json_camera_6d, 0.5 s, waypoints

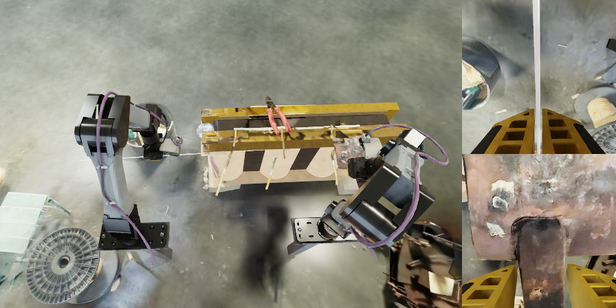R 425 54 865, -2 17 99, 100 -2 2, 41. L -294 7 1046, -8 46 89, 7 89 -45, 3. Camera 854, 1 -45 -89
{"right": {"position": [0.425, 0.054, 0.865], "rotation": [-0.022, -0.985, 0.170, 1.000, -0.019, 0.022], "gripper": 0.041}, "left": {"position": [-0.294, 0.007, 1.046], "rotation": [0.994, -0.031, 0.104, 0.075, 0.889, -0.451], "gripper": 0.003}}

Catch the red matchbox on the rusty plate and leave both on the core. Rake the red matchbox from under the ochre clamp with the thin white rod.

{"right": {"position": [0.425, 0.054, 0.865], "rotation": [-0.022, -0.985, 0.170, 1.000, -0.018, 0.022], "gripper": 0.000}, "left": {"position": [-0.273, 0.009, 1.045], "rotation": [0.993, -0.041, 0.109, 0.086, 0.889, -0.451], "gripper": 0.000}}
